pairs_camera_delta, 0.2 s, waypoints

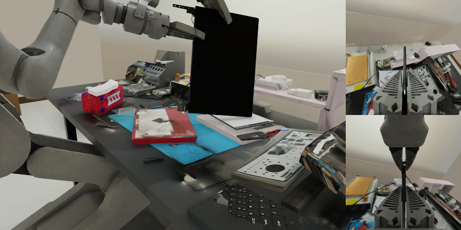R 84 -249 868, 93 17 33, 32 3 -95, 12. L 172 -309 895, 62 75 23, 32 3 -95, 18. Camera 356, 0 -94 -34

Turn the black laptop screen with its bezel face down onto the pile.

R: position x=+0 y=-1 z=+0 rotation rx=+0.2 ry=-0.1 rz=+0.0 grip=-12 | L: position x=+1 y=+2 z=+3 grip=-13
